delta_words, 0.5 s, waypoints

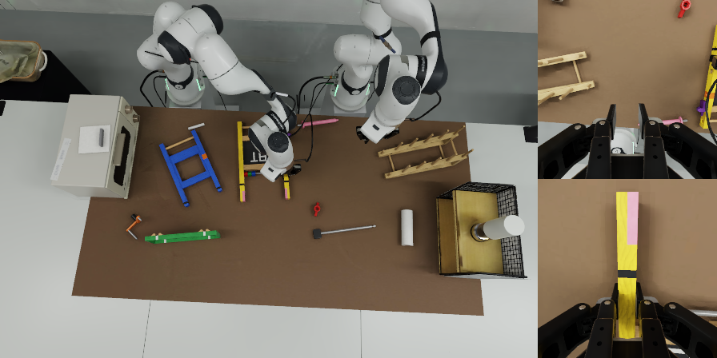R 67 1430 416, 13 99 -5, -99 13 -6, 20. L 342 1141 459, 1 100 0, -100 1 -2, 29. Camera 1449, 0 96 27, 100 0 0

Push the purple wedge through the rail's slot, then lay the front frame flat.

R right 5 down 5 near 1 tipnear 1 cw 2 tipleft 6 close 19 L left 1 down 1 tipaway 0 close 1
